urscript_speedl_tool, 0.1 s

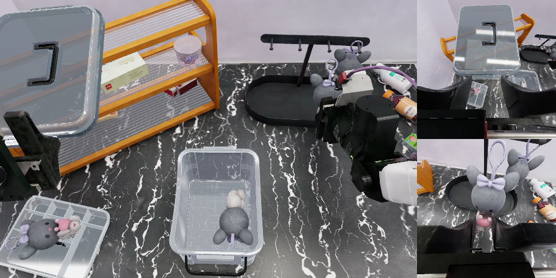R 237 607 465, -11 32 94, 99 -1 12, 33. L -258 346 234, -4 28 96, 100 0 5, 69. Camera 705, -5 83 56, 100 6 0

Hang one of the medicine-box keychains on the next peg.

speedl(in_tool([-0.008, 0.004, 0.004, 0.00, 0.00, 0.00]), a=5) # right
rq_move(255) # right
speedl(in_tool([0.000, 0.000, 0.000, 0.00, 0.00, 0.00]), a=5) # left
rq_move(175) # left
